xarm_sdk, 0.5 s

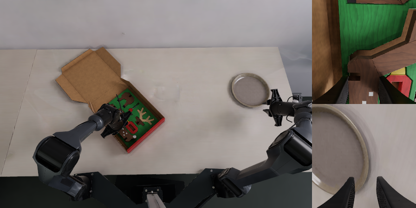R 330 -544 81, 42 7 -91, -90 -12 -42, 26. L 253 157 37, 1 -1 -100, 66 -75 1, 35. Camera 7 -11 956, 37 -1 -93, -2 -100 0
right.set_servo_cartesian([329.5, -544.3, 80.9, -154.9, 0.5, -82.0])
right.set_gripper_position(222)
left.set_servo_cartesian([253.1, 156.8, 36.7, 179.5, 0.1, 41.3])
left.set_gripper_position(301)

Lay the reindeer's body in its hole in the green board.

right.set_servo_cartesian([329.6, -544.3, 80.9, -155.0, 0.5, -82.0])
right.set_gripper_position(218)
left.set_servo_cartesian([254.3, 159.0, 24.7, 180.1, 0.2, 40.8])
left.set_gripper_position(0)
